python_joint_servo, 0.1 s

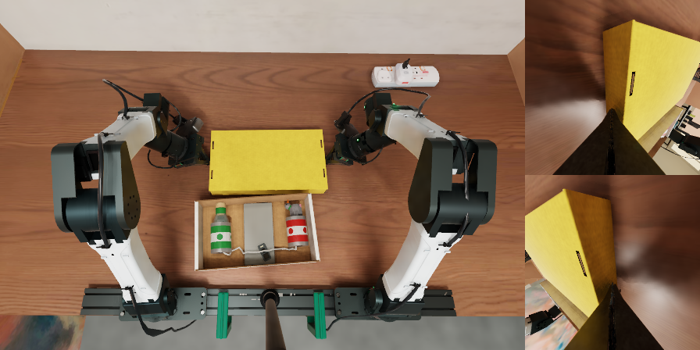R joints -1 124 79 -50 -35 -3, 372 -165 25, -4 57 -82, -1 -82 -57, 0. L joints 3 120 76 -49 36 4, 366 176 32, -1 -58 -82, 2 -82 58, 0. Camera 65 30 790, 32 -1 -95, 0 -100 1
right.servo_j([-0.023, 2.162, 1.385, -0.872, -0.613, -0.058])
right.gripper.move(0.000)
left.servo_j([0.045, 2.096, 1.326, -0.850, 0.636, 0.066])
left.gripper.move(0.000)

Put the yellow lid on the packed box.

right.servo_j([-0.006, 2.122, 1.367, -0.868, -0.640, -0.062])
left.servo_j([0.037, 2.081, 1.318, -0.855, 0.652, 0.058])
